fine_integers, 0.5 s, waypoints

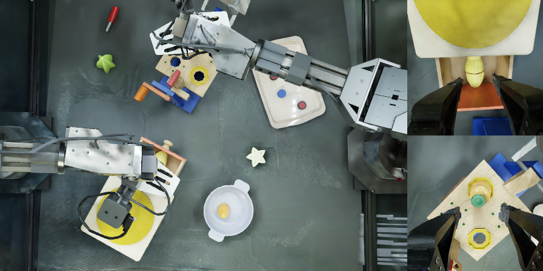R 250 25 144, 32 9 -94, 27 -96 0, 52. L -45 117 123, -16 8 -98, 46 89 0, 37. Camera -7 -7 856, 6 0 -100, 0 -100 0
25046,2451,14354,-30201,-4228,-5201,5198,-4496,11685,12345,-6944,-28818,-637,3715

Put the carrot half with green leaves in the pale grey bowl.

27004,2658,10781,-30141,-4127,-5279,5218,-4497,11677,12353,-6946,-28817,-632,3768
